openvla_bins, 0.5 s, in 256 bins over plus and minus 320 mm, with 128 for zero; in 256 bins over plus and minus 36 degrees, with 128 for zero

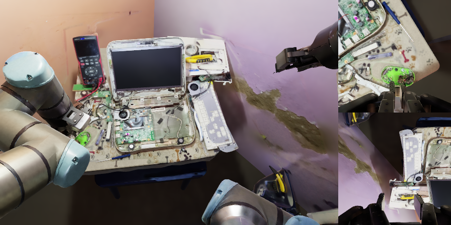R 271 -104 532, -13 8 99, -99 9 -13, 50. L -287 56 717, -7 44 89, -44 79 -43, 10. Camera 767, 8 -45 -89

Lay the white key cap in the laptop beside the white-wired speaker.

128 128 128 128 128 128 145 152 119 136 129 125 121 0
